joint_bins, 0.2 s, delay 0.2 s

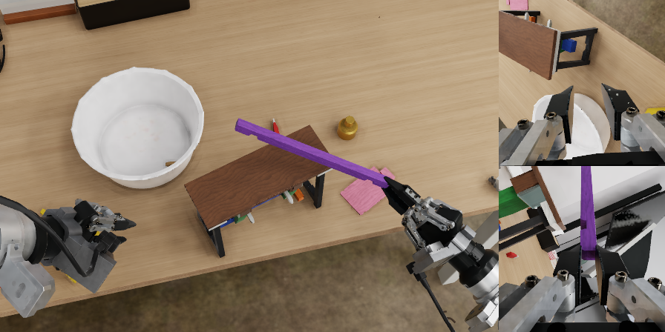R joints -76 52 31 106 -29 31 2, 515 -220 160, 82 54 19, 6 -42 91, 13. L joints -89 -52 136 -97 -27 -38 24, 513 173 216, 24 -53 -82, -45 68 -57, 27. Camera 181 80 1010, 44 -11 -89, -24 -97 0

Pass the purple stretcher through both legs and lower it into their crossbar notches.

145 123 112 128 102 129 141 0 138 114 124 154 62 156 177 70
